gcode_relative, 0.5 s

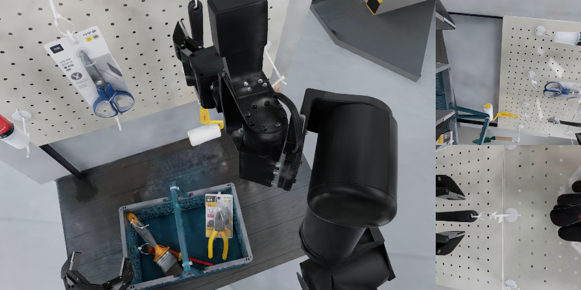R 596 -147 618, 98 -2 -19, -2 -100 0, 48. L 450 153 222, 89 -44 4, -45 -89 10, 107. Camera 278 -50 959, 39 -15 -91, -36 -93 0

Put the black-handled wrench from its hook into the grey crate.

T1 G91 G1 X18.2 Y0.8 Z2.6 A0.0 B2.3 C0.0 S42.3
